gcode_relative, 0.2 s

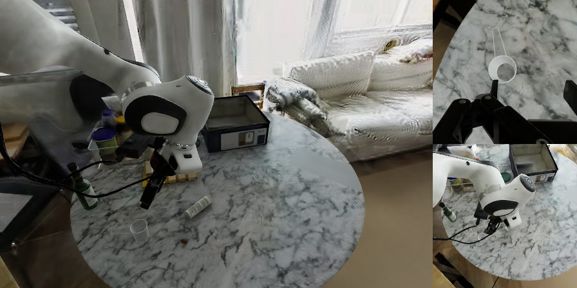R 469 -152 123, -32 34 -88, 86 49 -13, 75. Camera 230 -571 602, 65 51 -57, 60 -80 -2

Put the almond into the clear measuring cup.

G91 G1 X5.1 Y-23.4 Z-6.7 A-4.4 B-3.7 C-1.7 S75.1
